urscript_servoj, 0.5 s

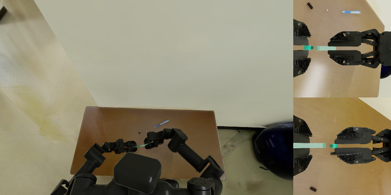R joints -25 -32 51 -97 8 21 64, 337 -2 63, -15 62 -77, 97 24 0, 10. L joints 8 38 -22 -105 2 11 -48, 318 78 65, 20 -79 -58, -97 -24 0, 9. Camera 36 -37 1328, 49 3 -87, 4 -100 -1
servoj([-0.4416, -0.5661, 0.8982, -1.6983, 0.1393, 0.3619, 1.1134]) # right
rq_move(224) # right
servoj([0.1439, 0.6648, -0.3898, -1.8383, 0.0435, 0.1947, -0.8458]) # left
rq_move(227) # left

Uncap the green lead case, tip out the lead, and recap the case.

rq_move(255) # right
servoj([0.1422, 0.6566, -0.3982, -1.8421, 0.0370, 0.2060, -0.8398]) # left
rq_move(255) # left
